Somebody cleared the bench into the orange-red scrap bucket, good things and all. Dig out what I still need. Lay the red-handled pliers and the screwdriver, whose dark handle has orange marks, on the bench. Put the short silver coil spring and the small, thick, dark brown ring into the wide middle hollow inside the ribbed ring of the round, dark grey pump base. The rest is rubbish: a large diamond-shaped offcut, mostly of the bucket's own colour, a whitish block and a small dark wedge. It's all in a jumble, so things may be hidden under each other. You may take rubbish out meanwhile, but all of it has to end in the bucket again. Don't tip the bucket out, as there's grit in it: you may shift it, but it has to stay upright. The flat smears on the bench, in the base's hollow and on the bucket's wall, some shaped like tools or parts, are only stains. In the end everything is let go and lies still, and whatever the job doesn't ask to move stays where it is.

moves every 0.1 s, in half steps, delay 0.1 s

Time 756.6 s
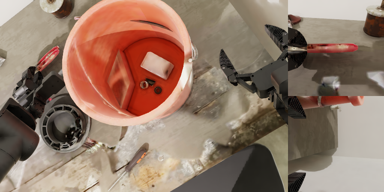C574 R511680306457527586589499545106e568672172 L348710298461564566541576450009e377613193

L500502504
L498496503
L499494506
L499494506
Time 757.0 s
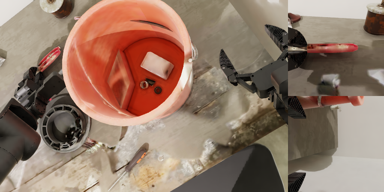C574 R511680306457527586589499545106e568672172 L348711298461565566541576449009e377613193

L500494504
L500496504
L498496503
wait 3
L499498502500500500515
L500500500500500500515
L502500501500500500512
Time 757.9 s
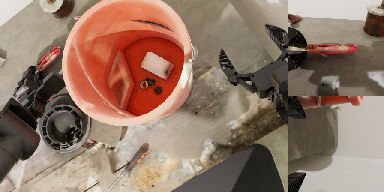C574 R511680306457527586589499545106e568672172 L347710299461564566541576450014e378613194

L501502498499500502505
hold
hold
hold
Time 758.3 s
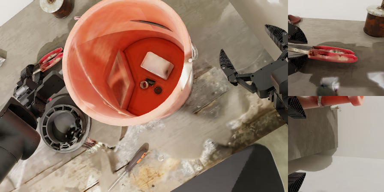C574 R511680306457527586589499545106e568672172 L347710299460564566540577450022e378613194

hold
L514478476
L530454453
L541424461495502493500
L552410474492504486500
